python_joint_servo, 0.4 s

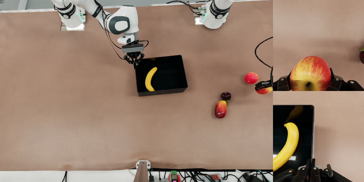R joints 17 33 40 -118 -91 137 116, 417 -22 91, 60 8 -80, 15 -99 0, 6. L joints 14 19 5 -119 -2 138 13, 547 718 114, -2 -1 -100, 14 -99 1, 67. Camera 889 57 1028, -31 -6 -95, -5 100 -5
right.servo_j([0.300, 0.574, 0.701, -2.062, -1.584, 2.397, 2.028])
right.gripper.move(0.006)
left.servo_j([0.240, 0.333, 0.087, -2.083, -0.043, 2.407, 0.222])
left.gripper.move(0.067)

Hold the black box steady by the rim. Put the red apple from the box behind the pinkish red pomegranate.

right.gripper.move(0.000)
left.servo_j([0.247, 0.483, 0.082, -2.063, -0.065, 2.553, 0.245])
left.gripper.move(0.027)
